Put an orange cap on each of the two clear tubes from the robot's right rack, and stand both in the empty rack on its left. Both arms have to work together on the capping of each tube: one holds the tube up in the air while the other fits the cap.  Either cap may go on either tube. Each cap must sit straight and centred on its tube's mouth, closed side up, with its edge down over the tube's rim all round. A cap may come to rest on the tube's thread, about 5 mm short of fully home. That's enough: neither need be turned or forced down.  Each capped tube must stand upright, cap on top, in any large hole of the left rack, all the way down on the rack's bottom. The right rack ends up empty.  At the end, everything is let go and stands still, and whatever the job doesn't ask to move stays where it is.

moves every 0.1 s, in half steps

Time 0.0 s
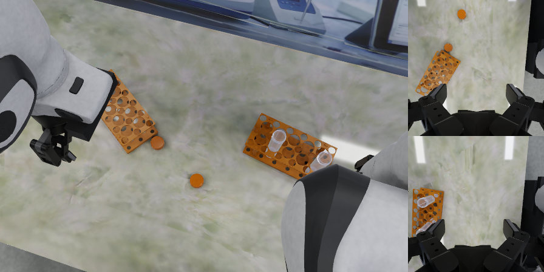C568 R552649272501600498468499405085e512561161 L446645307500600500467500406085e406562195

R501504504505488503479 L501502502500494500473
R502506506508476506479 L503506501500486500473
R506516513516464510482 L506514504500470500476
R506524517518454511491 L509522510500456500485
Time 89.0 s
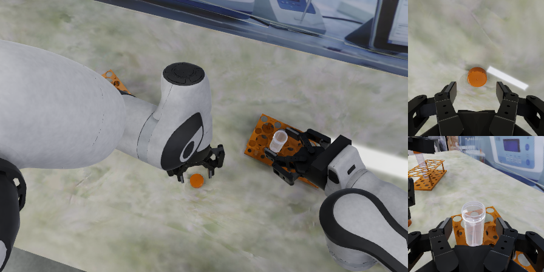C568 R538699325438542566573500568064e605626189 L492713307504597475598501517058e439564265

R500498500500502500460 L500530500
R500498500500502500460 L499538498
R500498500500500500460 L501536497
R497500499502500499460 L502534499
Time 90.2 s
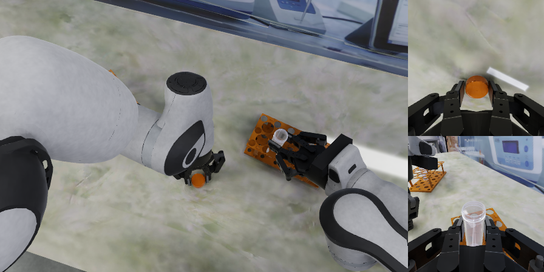C568 R538697325438541567574500568027e604626188 L493720307504597475599500517034e442568270

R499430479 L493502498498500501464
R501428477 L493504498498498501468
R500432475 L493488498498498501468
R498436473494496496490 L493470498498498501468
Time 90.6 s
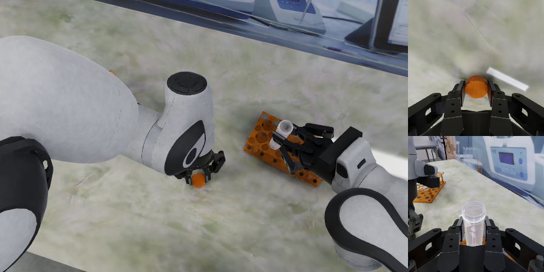C568 R539687326439539569575499567027e604623185 L493720307504597475599500517032e442568270

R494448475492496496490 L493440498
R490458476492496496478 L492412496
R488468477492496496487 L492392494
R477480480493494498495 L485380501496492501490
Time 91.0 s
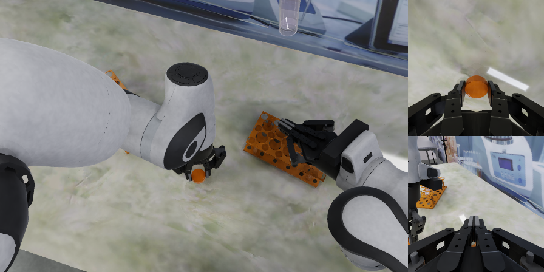C568 R538679326439539569574498567001e603618183 L493712309504597476599500516032e440564266

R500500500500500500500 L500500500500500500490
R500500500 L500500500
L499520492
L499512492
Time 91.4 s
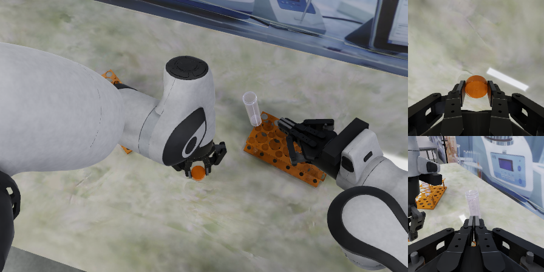C568 R538678326439539569574498567001e602617183 L493710309504597476599500516032e439563263

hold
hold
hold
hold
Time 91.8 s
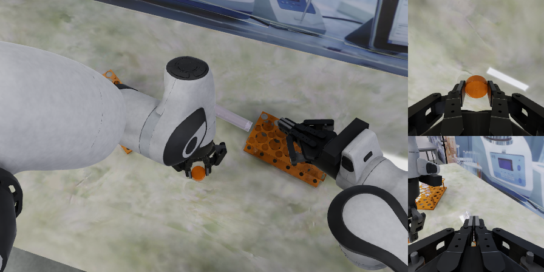C568 R538678326439539569575499566001e603617184 L493710309504597476599500516032e439563263

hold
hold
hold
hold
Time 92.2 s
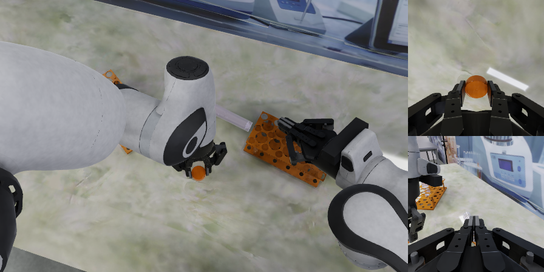C568 R538678326439539569574498567001e603617184 L494710309504597476599500516032e439563263

hold
hold
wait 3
R501502497499500498540 L497482499
R501502497499500498540 L496466499
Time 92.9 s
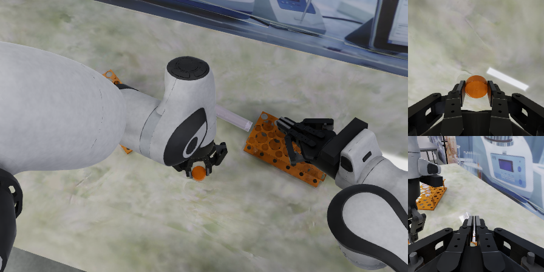C568 R537678326439539569574498567009e602617184 L494710309504597476599500516032e439563263

R501502497497498497540 L488438502500492500490
R501502497494498494540 L477414499498486501490
R503502497491498490531 L468396498498480501490
R501504497491498490522 L466412494498480501490
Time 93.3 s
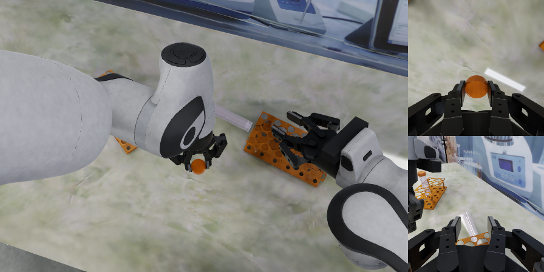C568 R538678326439540569574497567045e602614184 L493700311505597478598499519032e436560257

R501506497484496482513 L453416492496470501490
R499510496475494475500 L441422488494462502490
R499510496472494473500 L439432488494460502490
R494514500466494467500 L432428491496456501490
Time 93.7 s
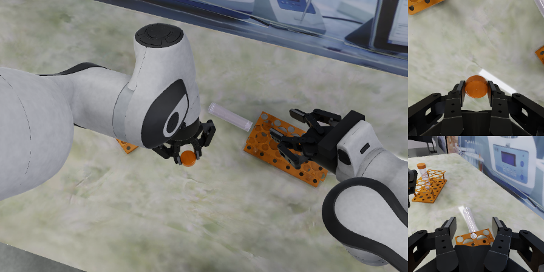C568 R537677326441547566573495568053e600606187 L488691312508597478595499530032e431556248

R493518504462494462500 L430424492496450501490
R496520506465494465500 L439434488496456499490
R492522515464494461500 L437430487496454499490
R489524523463496459500 L437428487496452499490
